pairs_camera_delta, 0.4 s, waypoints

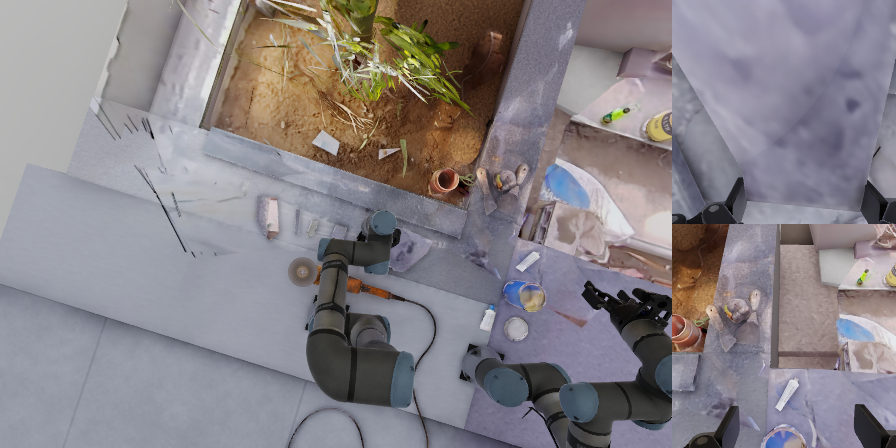R 713 170 987, 14 -43 89, 96 28 -2, 87. L 111 21 1397, -10 8 99, -57 81 -13, 83. Camera 1422, 0 -5 -100

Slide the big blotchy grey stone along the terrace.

R: grip=+1 | L: position x=+10 y=+1 z=-17 rotation rx=+7.2 ry=-2.0 rz=+0.7 grip=-40
